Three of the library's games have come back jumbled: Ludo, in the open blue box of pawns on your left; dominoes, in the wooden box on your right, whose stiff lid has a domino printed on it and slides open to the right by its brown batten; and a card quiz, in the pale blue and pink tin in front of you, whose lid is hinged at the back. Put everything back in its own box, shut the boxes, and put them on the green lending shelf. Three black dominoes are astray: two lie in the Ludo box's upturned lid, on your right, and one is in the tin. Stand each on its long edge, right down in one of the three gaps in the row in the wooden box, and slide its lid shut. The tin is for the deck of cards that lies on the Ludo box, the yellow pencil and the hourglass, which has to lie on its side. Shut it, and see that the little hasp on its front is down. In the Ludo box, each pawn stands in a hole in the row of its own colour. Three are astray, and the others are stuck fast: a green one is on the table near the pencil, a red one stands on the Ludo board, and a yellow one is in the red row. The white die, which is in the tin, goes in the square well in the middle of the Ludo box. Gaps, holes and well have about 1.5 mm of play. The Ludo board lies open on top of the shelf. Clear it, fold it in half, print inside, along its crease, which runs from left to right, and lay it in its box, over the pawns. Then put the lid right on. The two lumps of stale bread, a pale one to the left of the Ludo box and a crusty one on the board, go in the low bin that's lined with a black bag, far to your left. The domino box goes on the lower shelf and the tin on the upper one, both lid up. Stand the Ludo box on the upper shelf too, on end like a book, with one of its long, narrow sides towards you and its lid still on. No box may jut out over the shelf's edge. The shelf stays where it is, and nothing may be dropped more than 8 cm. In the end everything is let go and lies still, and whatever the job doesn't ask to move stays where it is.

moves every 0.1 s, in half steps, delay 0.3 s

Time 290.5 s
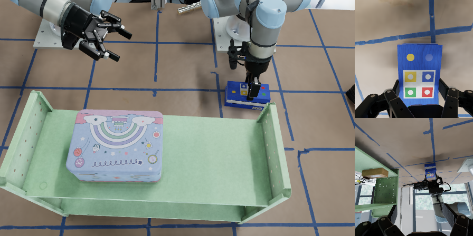C560 R472641381587540473530500595088 L572693382505599485510514598076

L500504497517500502490
L500504497517500499490
L500504497517500499490
L500504497517500499490
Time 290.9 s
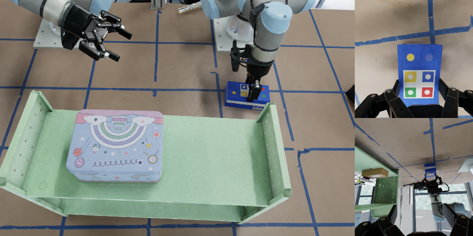C560 R472641381587540473530500595088 L572694382502600491510509599076

L500506497512500498490
L499508498509500498490
L499512498
L499514498
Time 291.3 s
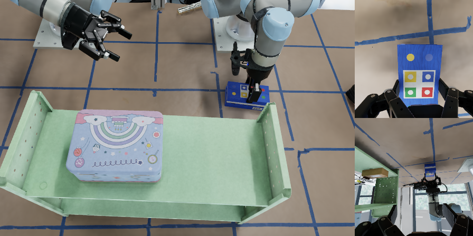C560 R472641381587540473530500595088 L572695382502600498510502599076

L499514498
L500512497
L500512500
L500510500
